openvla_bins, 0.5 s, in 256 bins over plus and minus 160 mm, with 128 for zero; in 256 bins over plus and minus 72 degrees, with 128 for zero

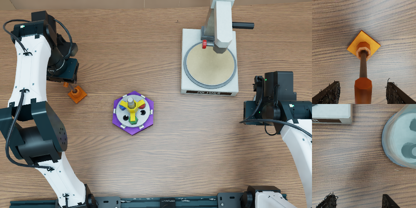R 299 28 818, 3 3 100, 100 3 -3, 42. L -282 -77 850, 1 35 94, 99 12 -5, 44. Camera 903, 1 -33 -94

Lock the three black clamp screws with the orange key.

128 128 128 128 128 128 119 128 132 133 128 128 128 125
